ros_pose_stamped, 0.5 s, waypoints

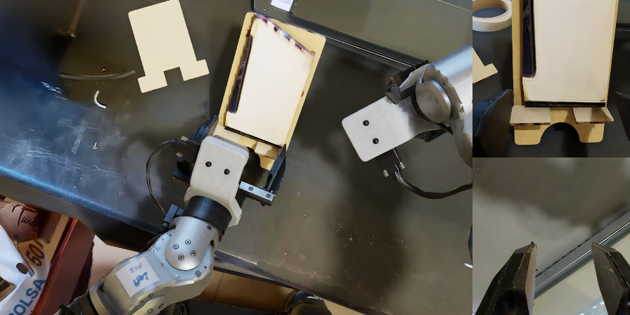R 359 -156 86, 10 6 -99, 78 62 11, 42. L 302 12 58, 87 -24 -42, -23 -97 8, 79. Camera 154 0 881, 15 3 -99, 17 -99 0
right_pose: {position: {x: 0.3589, y: -0.1562, z: 0.0865}, orientation: {x: 0.434, y: 0.899, z: 0.047, w: 0.031}}
right_gripper: {position: 0.0420}
left_pose: {position: {x: 0.3018, y: 0.0124, z: 0.0575}, orientation: {x: 0.840, y: -0.075, z: 0.529, w: 0.097}}
left_gripper: {position: 0.0794}

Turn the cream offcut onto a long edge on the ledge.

right_pose: {position: {x: 0.3586, y: -0.1557, z: 0.0868}, orientation: {x: 0.433, y: 0.900, z: 0.047, w: 0.029}}
right_gripper: {position: 0.0427}
left_pose: {position: {x: 0.3099, y: 0.0045, z: 0.0529}, orientation: {x: 0.842, y: -0.062, z: 0.532, w: 0.067}}
left_gripper: {position: 0.0798}
